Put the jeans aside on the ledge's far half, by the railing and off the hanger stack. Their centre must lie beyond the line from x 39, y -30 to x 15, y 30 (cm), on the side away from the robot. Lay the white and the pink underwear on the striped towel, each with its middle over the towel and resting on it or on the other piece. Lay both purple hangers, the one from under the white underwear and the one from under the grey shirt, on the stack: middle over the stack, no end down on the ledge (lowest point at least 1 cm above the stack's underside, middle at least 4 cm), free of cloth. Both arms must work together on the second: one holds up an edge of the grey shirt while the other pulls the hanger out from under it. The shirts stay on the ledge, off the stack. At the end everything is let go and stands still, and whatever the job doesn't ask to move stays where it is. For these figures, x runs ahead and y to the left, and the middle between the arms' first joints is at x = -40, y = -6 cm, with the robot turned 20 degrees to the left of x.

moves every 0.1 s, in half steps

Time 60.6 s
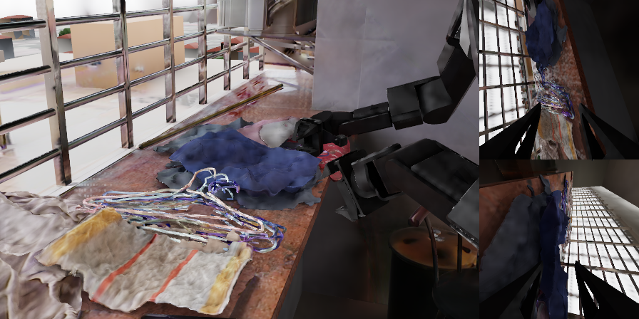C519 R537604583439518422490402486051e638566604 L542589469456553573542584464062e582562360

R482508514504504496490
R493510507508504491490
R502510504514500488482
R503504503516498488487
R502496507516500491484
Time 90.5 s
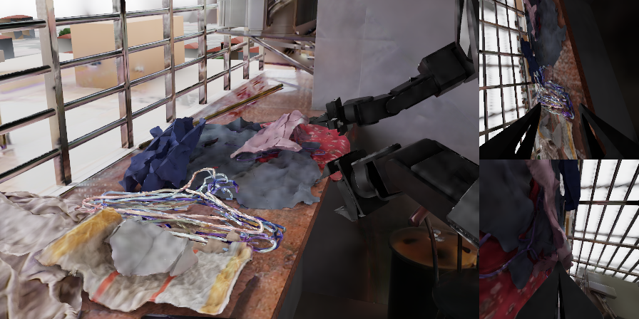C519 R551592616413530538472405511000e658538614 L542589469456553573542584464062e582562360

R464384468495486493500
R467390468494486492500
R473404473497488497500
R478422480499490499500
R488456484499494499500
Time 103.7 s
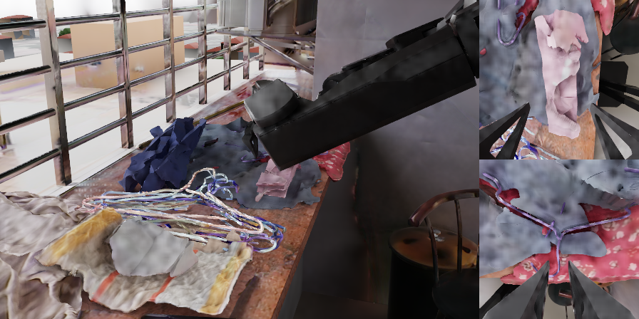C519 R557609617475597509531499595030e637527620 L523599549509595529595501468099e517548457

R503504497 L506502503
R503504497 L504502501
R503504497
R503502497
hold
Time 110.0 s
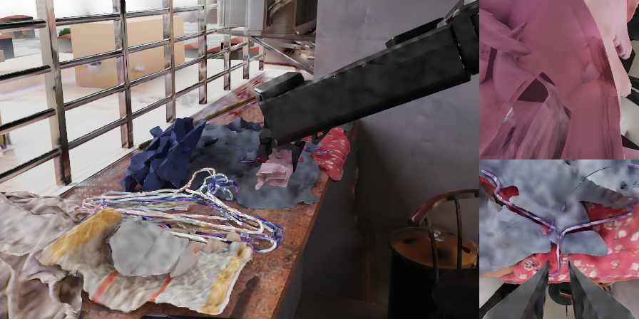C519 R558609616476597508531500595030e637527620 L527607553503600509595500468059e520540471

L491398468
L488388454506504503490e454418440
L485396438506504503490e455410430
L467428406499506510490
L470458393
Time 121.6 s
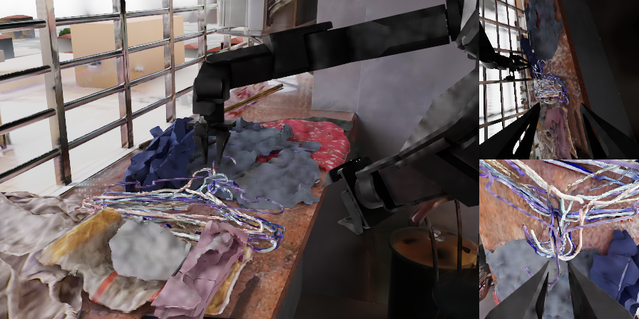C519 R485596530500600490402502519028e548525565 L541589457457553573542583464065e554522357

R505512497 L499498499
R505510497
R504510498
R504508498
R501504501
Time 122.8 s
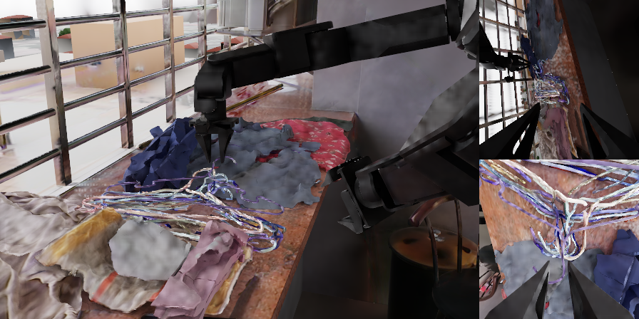C519 R488592530502600490403504523028e551524569 L541588457457553573542583464065e554522357

R537418563493524520500
R561446576487538526500
R594478587486540525500e635514661
R605498581483542525500e646526639
R605500578486538525500 L502502518501500501495
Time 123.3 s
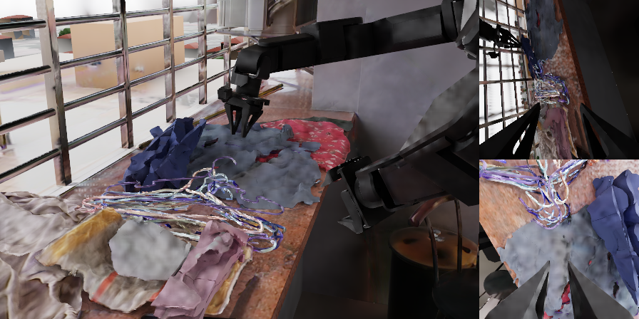C519 R502585553477596486422490561028e577524602 L541589457456553572542583464064e553524358

R599494573483540525500 L509506538502502504495
R596492576483542525500 L523508585504506504500
R594490581484544526500 L535510620509508502500
R594492581486544525500 L542506645514512505500
R594492584487544523500e650502533 L543508644510512507500
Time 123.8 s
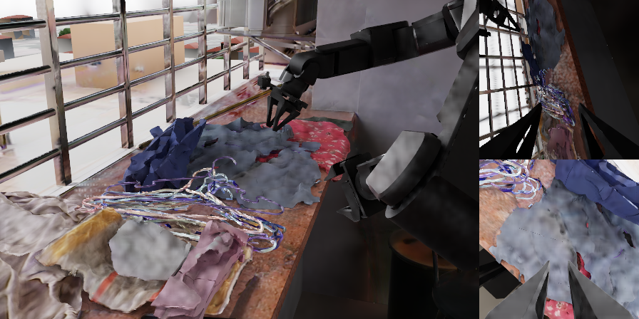C519 R524586575451587489458488590028e613528618 L546592477455550574536586464060e544545371

R594494584489546525500e644494522 L540512644509510505500
R591496584489548525500 L536516643509510505500
R595500580490544520500 L534524638506510508500e486612635
R598504577490544520500 L534526636503508508500e498600638
R600516574494544519500 L533526637506504505495
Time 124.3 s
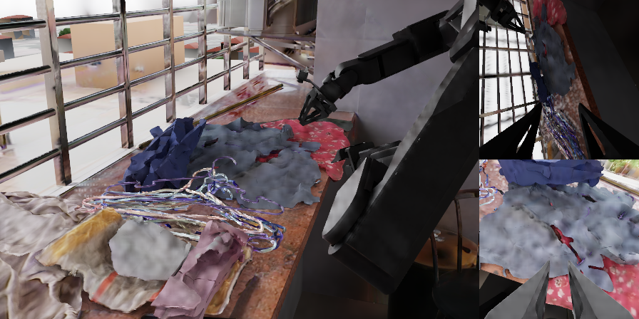C519 R546589598433574508503493600028e641521620 L554595510457543580527590466059e537571403

R603524568497542516500 L536526637506506505495
R600530560497538516500 L536532634502506504500
R602538560499538513500 L536532634500506506500
R601542555498536509500 L539532637502506507500
R596544549499532507500 L537530635500506508500
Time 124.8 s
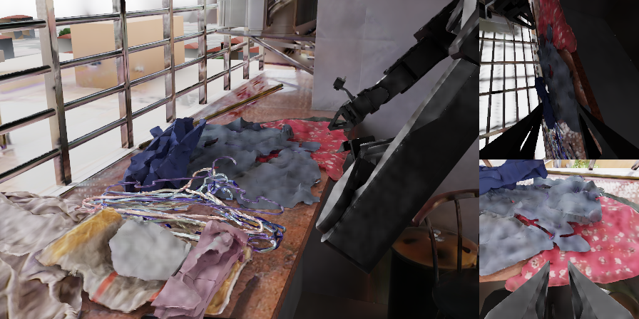C519 R569597613428563530539500592028e651512619 L562600542459538583520593468055e541583435

R570530544502524504500 L524534629500506508500
R553524537501518501500 L508536626502506507500e531510609
R524506524501510501500 L480544606e523502585
R512502514 L462548587
R502496510 L457538563496494502500
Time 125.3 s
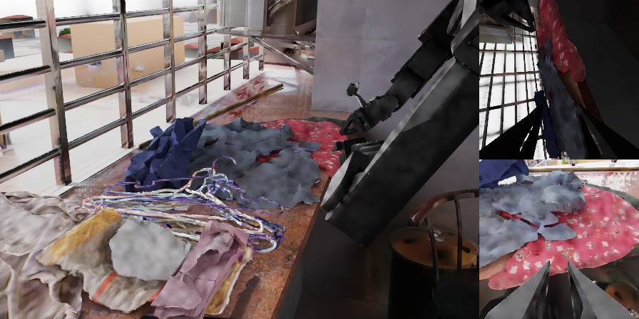C519 R577602618431562537548501588028e651511619 L562608567462536585516593468055e546584456

R502494510 L459528552497496503500
R502494510 L482512532
R502494507 L492504517
R500496503 L502496510
L502496510
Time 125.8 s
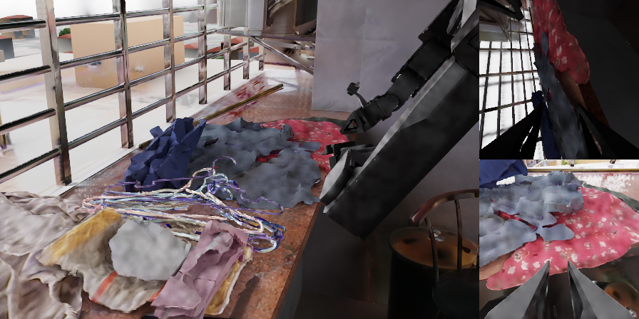C519 R578601619431562538548500587028e652510619 L558611571461536585516593467055e546583460

L505494510
L503494508
L503494508
L502498504
hold
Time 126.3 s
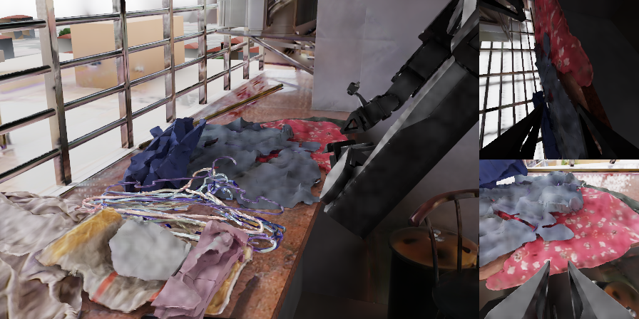C519 R578601619431562538549500587028e652510619 L558610572461536585516593468055e546583460

hold
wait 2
L500506500
L500512500
L500512500
L503514500
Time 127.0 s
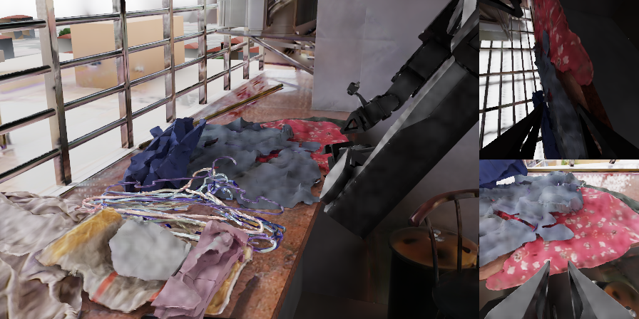C519 R578601619431562538549500587028e652510619 L557611573460535585515594468055e546583460

L506514500
L508518500
L510522498
L510522498
L511522497
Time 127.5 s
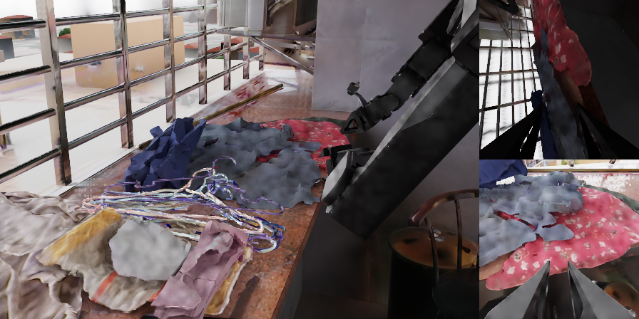C519 R578601619431562538549500587028e652510619 L556614573460535585515594469055e547584461

L511522497
L514524496
L500500500500500500500
L500500500
hold
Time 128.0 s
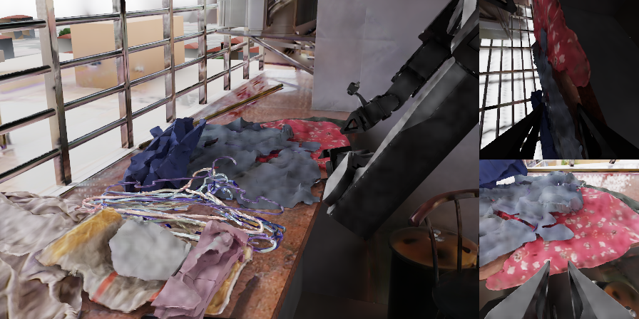C519 R578601619431562538549500587028e652510619 L556614573459534585515594470055e547584461

L506502500
L493500502
L482500505
L471500506
L463500505
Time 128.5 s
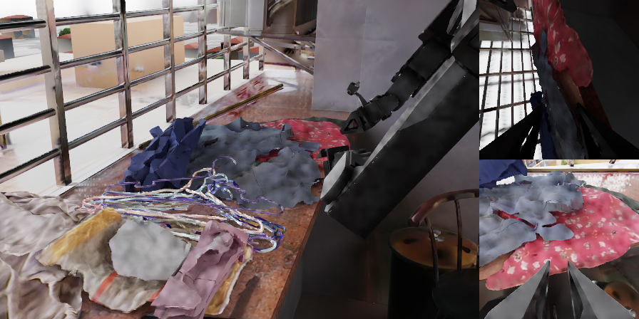C519 R578601619431562538549500587028e652510619 L554614574462534586515594469055e546583461

L473490500515498508493
L477480493529496515493
L489486482531498517492
L498500472528498514500
L496502472523498513494
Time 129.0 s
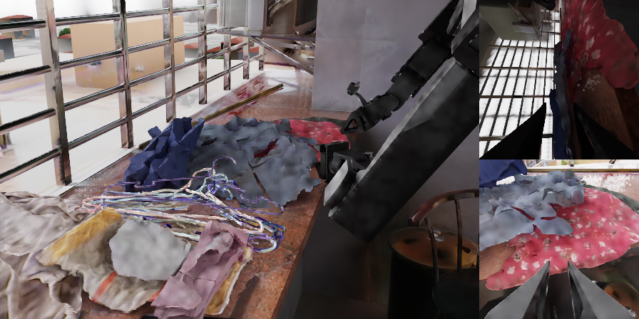C519 R578601619431562538549500587028e652510619 L552604574458503591503600498043e548585459

L492494476522498512500
L491502484512498508500
L492518488
L495522488
L497516489
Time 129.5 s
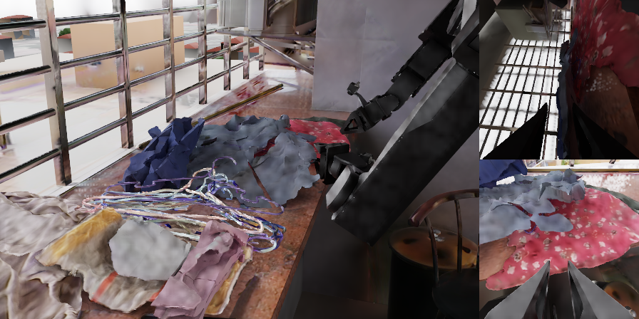C519 R578601619431562538549500587028e652510619 L551602573458493590499600507040e549586458

L498514490
L498514490
L498510493
L500504497
hold
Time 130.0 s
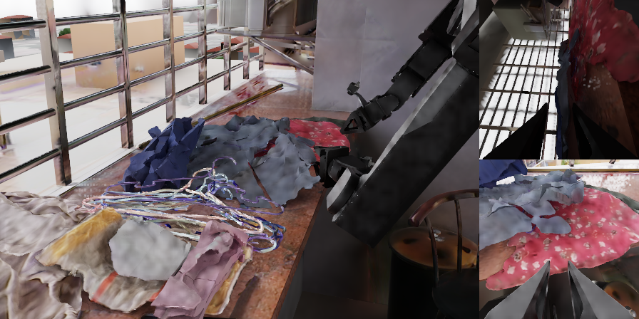C519 R578601619431562538549500587028e652510619 L550604572457494590499600506040e549586457

hold
hold
L490502499
L477506498
L467510498
L463512496
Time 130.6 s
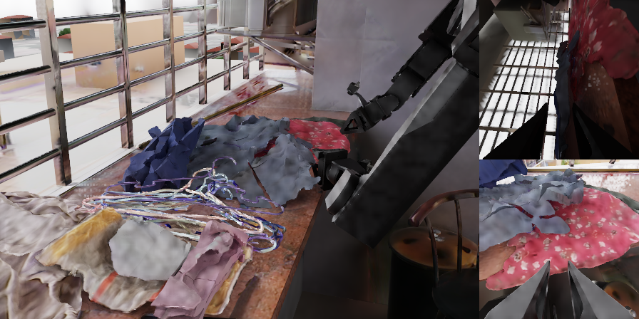C519 R578601619431562538549500587028e652510619 L549606572459494591499600506040e549586457

L467504498500498500460
L472496499499496501460
L480490501500496500475
L482486502503498500490
L483486504503498500491
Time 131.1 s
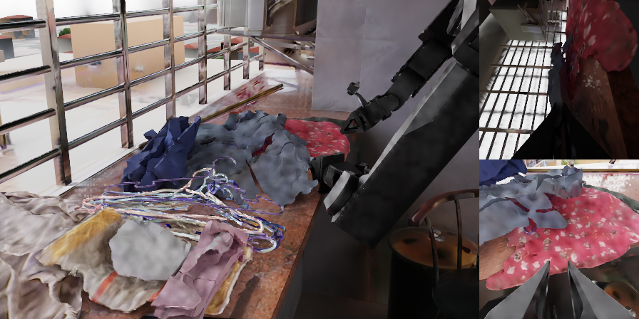C519 R578601619431562538549500587028e652510619 L548608571459496591499600504011e548586457

L483484504503498500491
L485486502
L487490502
L493494502
hold
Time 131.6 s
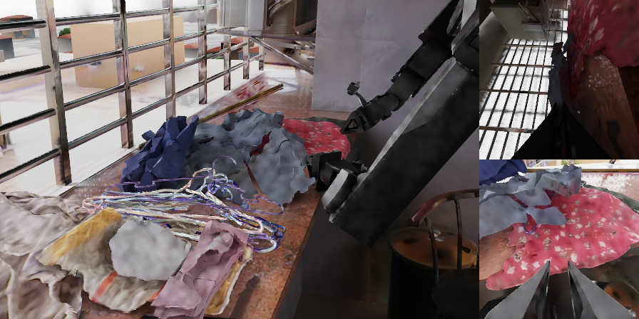C519 R578601619431562538549500587028e652510619 L546606571458495591499600505010e547585457

hold
hold
L500492500500500500514
L500486500500500500510
L500480500501500501527
L507482501501502501519
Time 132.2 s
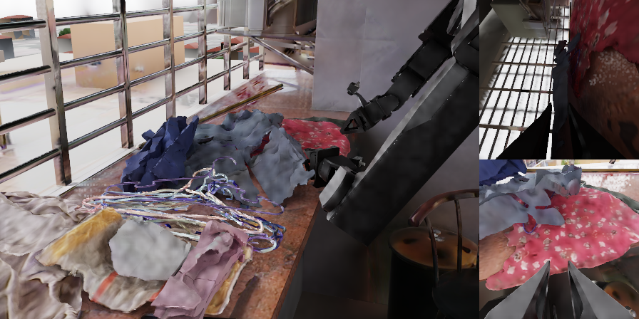C519 R578601619431562538549500587028e652510619 L544603572457494590498600506031e546584457

L511490512500502500512
L508492524
L506492532
L506490541
L507494528
